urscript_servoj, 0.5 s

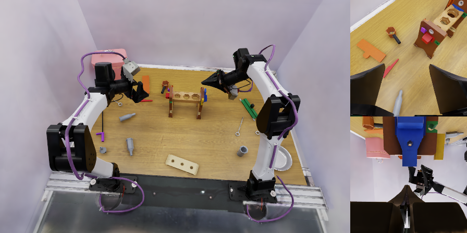R joints 10 121 115 -70 -48 107, 422 -79 220, 3 76 -64, -100 2 -2, 0. L joints 3 81 59 -9 45 23, 389 216 201, 63 -68 -38, -73 -68 1, 87. Camera -171 36 843, 54 2 -84, 6 -100 2
servoj([0.1729, 2.1081, 2.0123, -1.2287, -0.8349, 1.8608]) # right
rq_move(255) # right
servoj([0.0495, 1.4139, 1.0291, -0.1632, 0.7914, 0.4006]) # left
rq_move(0) # left

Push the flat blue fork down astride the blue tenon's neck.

servoj([0.1835, 2.1161, 1.9857, -1.2319, -0.7894, 1.8531]) # right
